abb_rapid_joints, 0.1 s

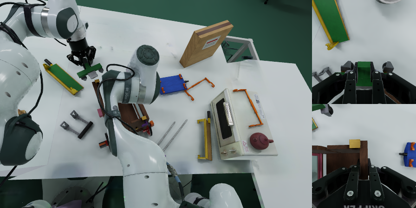R joints -81 -55 90 -99 62 113 -21, 583 -1 195, 31 11 -94, 37 -93 1, 17. L joints -20 37 9 -64 -14 93 -44, 679 224 170, -16 -11 -98, 60 -80 -1, 25. Camera 150 11 868, 43 -18 -89, -2 -98 19
T_ROB_R: MoveAbsJ [-81.3,-55.3,90.3,-99.3,61.8,113.5,-20.8], vmax, fine, tool0;
T_ROB_R: g_MoveTo 17.5;
T_ROB_L: MoveAbsJ [-20.4,37.2,9.5,-64.4,-14.0,92.7,-44.1], vmax, fine, tool0;
T_ROB_L: g_MoveTo 24.9;

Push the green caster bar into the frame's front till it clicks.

T_ROB_R: MoveAbsJ [-79.4,-53.3,89.8,-100.6,64.0,116.6,-26.6], vmax, fine, tool0;
T_ROB_R: g_MoveTo 0.2;
T_ROB_L: MoveAbsJ [-22.0,35.0,9.4,-74.0,-13.6,100.5,-43.9], vmax, fine, tool0;
T_ROB_L: g_MoveTo 0.0;
